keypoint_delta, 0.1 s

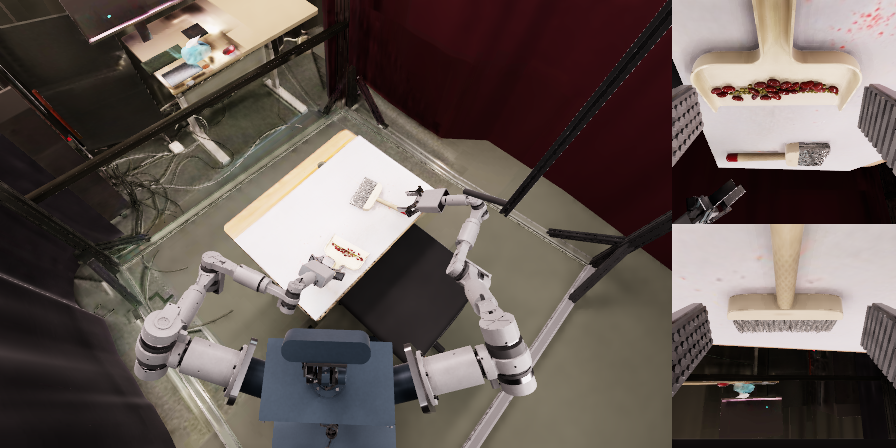R 267 1292 784, -67 64 37, -49 0 -87, 78. L -31 1286 500, 32 78 53, -85 0 52, 78. Camera 1373, -1 89 46, 100 1 0

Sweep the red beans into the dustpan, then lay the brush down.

done
